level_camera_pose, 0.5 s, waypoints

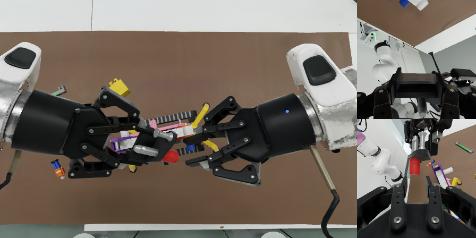R 25 306 -19, -85 45 -28, -7 42 90, 36. L -57 310 -11, 79 57 -23, 45 -30 84, 55. Camera 748, 0 99 11, 100 0 0
R506576245415545472493542590036 L486577247579557477545470584055

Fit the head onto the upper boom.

R506576245415546472493542590035 L485578249583553482554436555015
